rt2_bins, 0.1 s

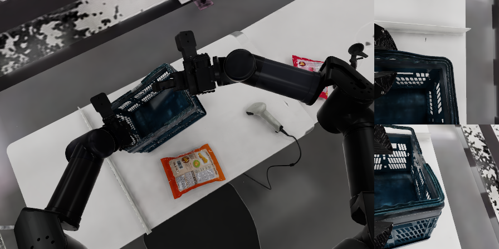R 607 -150 267, 48 23 -84, -15 -93 -34, 95. L 608 79 141, 39 4 -92, -3 -100 -5, 31. Camera 225 17 1068, 27 -17 -95, -54 -84 0

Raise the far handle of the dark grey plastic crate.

0 125 124 133 130 128 130 38 127 124 129 126 128 127 255
